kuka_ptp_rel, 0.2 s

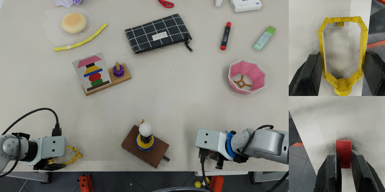R joints -105 -89 120 -39 71 39 13, 185 -179 13, 11 24 -96, 91 -41 0, 18. L joints -75 91 -106 13 -40 -26 -54, 237 238 20, -2 -47 -88, -100 5 -1, 46. Camera 76 32 671, 43 -7 -90, -15 -99 0

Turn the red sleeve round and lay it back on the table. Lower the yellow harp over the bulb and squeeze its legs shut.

R: PTP_REL {A1 -3.72, A2 -2.14, A3 -0.93, A4 -1.32, A5 0.71, A6 3.28, A7 3.08}
R: GRIP(0.0)
L: PTP_REL {A1 -3.06, A2 2.10, A3 0.69, A4 -1.92, A5 -0.75, A6 2.24, A7 -3.59}
L: GRIP(0.2)
